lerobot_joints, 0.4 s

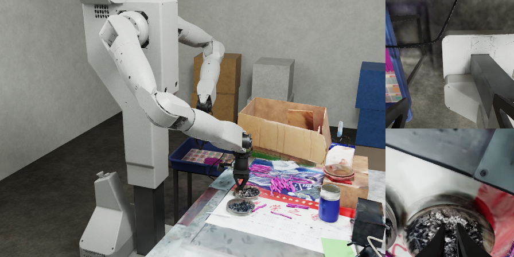R joints -52 -35 94 81 59 43 51, 510 -119 39, 0 -4 -100, -27 96 -3, 13. L joints 43 61 -105 -121 120 11 -59, 224 201 72, -2 0 -100, -1 -100 0, 89. Torso joints -159. Base. Camera 882 -1674 888, -34 88 -34, 93 36 0
{"right_j1.pos": -52.3, "right_j2.pos": -35.2, "right_j3.pos": 93.7, "right_j4.pos": 81.0, "right_j5.pos": 59.4, "right_j6.pos": 43.2, "right_j7.pos": 51.4, "right_grip.pos": 14, "left_j1.pos": 43.4, "left_j2.pos": 61.4, "left_j3.pos": -104.9, "left_j4.pos": -120.8, "left_j5.pos": 120.0, "left_j6.pos": 10.6, "left_j7.pos": -59.4, "left_grip.pos": 99, "t1.pos": -159.1, "forward.pos": 0.0, "left.pos": 0.0, "turn_left.pos": 0.0}

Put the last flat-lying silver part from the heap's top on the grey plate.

{"right_j1.pos": -52.5, "right_j2.pos": -35.1, "right_j3.pos": 93.6, "right_j4.pos": 81.0, "right_j5.pos": 59.5, "right_j6.pos": 43.2, "right_j7.pos": 51.1, "right_grip.pos": 15, "left_j1.pos": 43.4, "left_j2.pos": 61.4, "left_j3.pos": -104.9, "left_j4.pos": -120.8, "left_j5.pos": 120.0, "left_j6.pos": 10.6, "left_j7.pos": -59.4, "left_grip.pos": 99, "t1.pos": -159.1, "forward.pos": 0.0, "left.pos": 0.0, "turn_left.pos": 0.0}
